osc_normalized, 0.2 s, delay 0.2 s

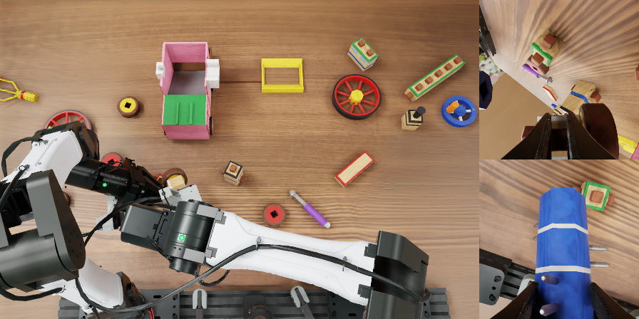R 114 95 157, 11 4 -99, 37 -93 0, 34. L 220 181 95, -12 -80 -59, 72 33 -60, 13. Camera 20 23 905, 32 0 -95, -2 -100 -1

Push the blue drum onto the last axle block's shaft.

[0.021, 0.015, -0.026, 0.000, -0.002, 0.005, 1.00, 0.000, 0.000, 0.000, 0.000, 0.000, 0.000, 1.00]
